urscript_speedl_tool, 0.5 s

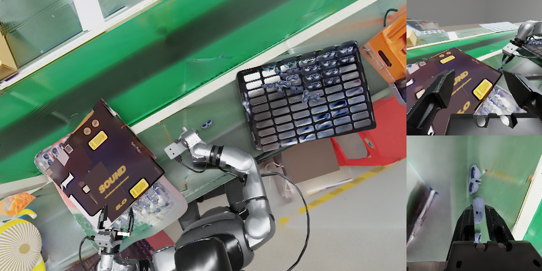R -99 988 -13, -20 98 -4, -57 -8 82, 18. L -307 829 -238, 8 24 97, 100 -4 -7, 80. Camera 1032, -3 100 1, 100 3 0

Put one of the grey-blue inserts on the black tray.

speedl(in_tool([-0.109, -0.028, -0.123, -0.06, -0.04, 0.30]), a=5) # right
rq_move(255) # right
speedl(in_tool([0.000, 0.000, 0.000, 0.00, 0.00, 0.00]), a=5) # left
rq_move(0) # left
